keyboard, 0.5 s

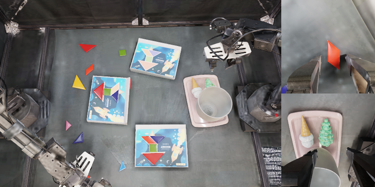R 294 774 414, 2 100 -2, 99 -2 12, 45. L -210 904 41, -1 100 1, -51 0 -86, 40. Camera 918, 0 93 37, 100 0 0

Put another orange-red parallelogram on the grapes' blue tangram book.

L> x9
